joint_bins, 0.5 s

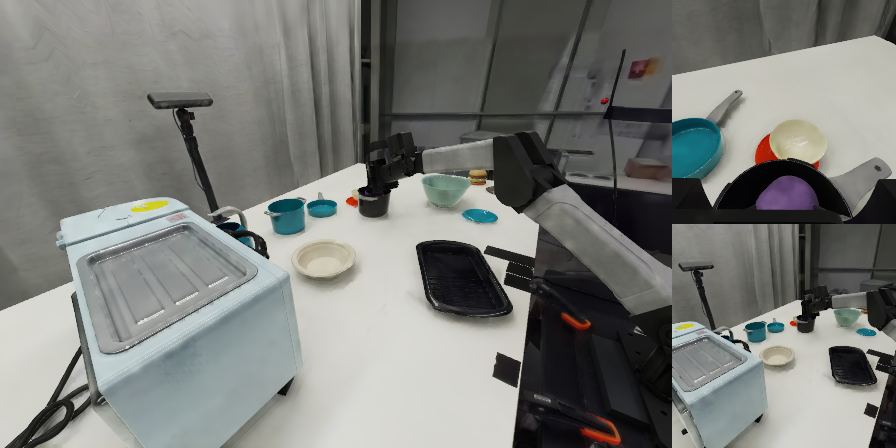R joints -29 152 136 -9 0 0, 620 -342 79, 80 -43 -41, -48 -88 0, 44. Camera 265 423 388, 50 -73 -46, -84 -54 -5

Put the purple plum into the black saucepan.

128 128 128 128 128 128 225
